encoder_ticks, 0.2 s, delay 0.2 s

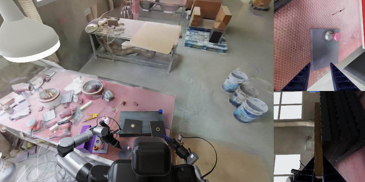R joints 1 -34 7 -70 -153 57 -129, 385 -230 102, 79 62 0, 0 1 -100, 13. L joints -59 72 -77 -99 113 52 101, 291 166 72, -14 -51 -85, -54 -68 50, 41. Camera -73 43 1234, 66 -3 -75, -2 -100 2
2062,1659,2130,1255,312,2700,578,13,1371,2869,1176,924,3334,2637,3195,41

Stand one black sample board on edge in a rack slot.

2087,1639,2124,1197,310,2674,600,0,1371,2869,1176,924,3334,2637,3195,42
